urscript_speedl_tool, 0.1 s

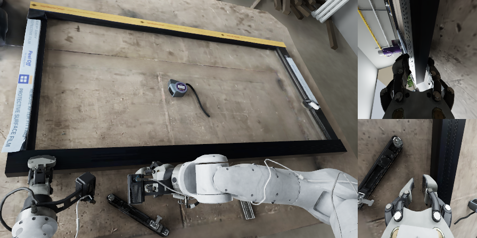R 134 701 242, -52 83 20, -19 -34 92, 20. L -124 694 247, -18 40 90, 9 92 -39, 41. Camera 731, 28 79 54, 94 -33 0

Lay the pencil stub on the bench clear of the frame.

speedl(in_tool([0.000, 0.000, 0.000, 0.00, 0.00, 0.00]), a=5) # right
rq_move(214) # right
speedl(in_tool([-0.005, -0.014, 0.002, 0.03, 0.00, -0.01]), a=5) # left
rq_move(127) # left
